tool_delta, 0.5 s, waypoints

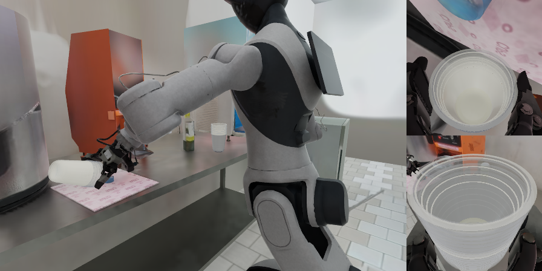R 205 -18 1249, -99 5 -14, -14 0 99, 91. L -377 283 713, -71 67 -21, 63 47 -62, 93. Camera 335, 0 20 98, 100 0 0

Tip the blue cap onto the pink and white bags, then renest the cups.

R500500500500500500490 L460486479489527490490
